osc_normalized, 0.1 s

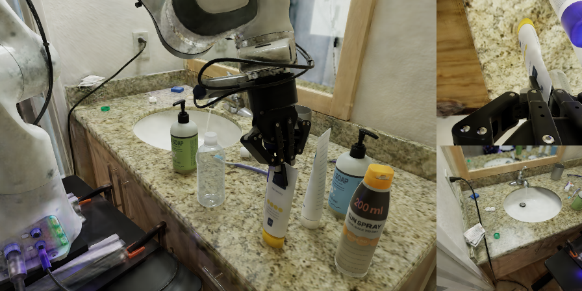R 271 -382 138, -9 -33 -94, 97 -25 0, 10. Camera -100 -578 400, 66 60 -45, 68 -73 1

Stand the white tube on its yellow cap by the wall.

[0.000, 0.000, 0.000, 0.000, 0.000, 0.000, 1.00]
